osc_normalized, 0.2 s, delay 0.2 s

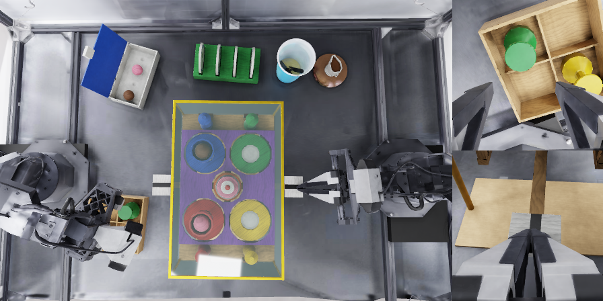R -23 -167 188, -8 90 -44, 100 8 -1, 0. L -91 255 151, -4 -6 -100, -92 40 1, 52. Camera -2 -7 865, 9 1 -100, 0 -100 -1

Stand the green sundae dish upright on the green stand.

[-0.006, -0.051, 0.061, 0.004, -0.009, -0.005, 1.00, 0.000, 0.000, -0.008, -0.001, 0.007, -0.004, -0.81]
